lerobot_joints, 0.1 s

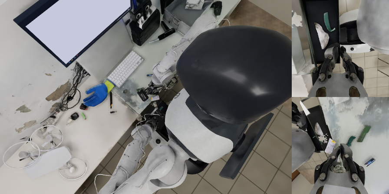R joints -2 -55 -11 -121 -10 13 63, 268 -7 53, 1 33 -94, 96 -26 -8, 0. L joints 49 -20 1 -135 64 -19 -33, 126 107 -22, -5 -54 -84, -99 10 -1, 2. Camera 147 190 983, 14 -16 -98, -76 -65 0
{"right_j1.pos": -1.9, "right_j2.pos": -54.5, "right_j3.pos": -11.4, "right_j4.pos": -120.9, "right_j5.pos": -9.9, "right_j6.pos": 13.2, "right_j7.pos": 62.8, "right_grip.pos": 0, "left_j1.pos": 48.6, "left_j2.pos": -20.4, "left_j3.pos": 0.7, "left_j4.pos": -134.8, "left_j5.pos": 64.5, "left_j6.pos": -18.5, "left_j7.pos": -32.7, "left_grip.pos": 2}

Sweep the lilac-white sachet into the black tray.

{"right_j1.pos": -4.1, "right_j2.pos": -55.1, "right_j3.pos": -13.6, "right_j4.pos": -118.9, "right_j5.pos": -12.5, "right_j6.pos": 12.7, "right_j7.pos": 60.4, "right_grip.pos": 0, "left_j1.pos": 48.6, "left_j2.pos": -20.4, "left_j3.pos": 0.7, "left_j4.pos": -134.8, "left_j5.pos": 64.5, "left_j6.pos": -18.5, "left_j7.pos": -32.8, "left_grip.pos": 0}
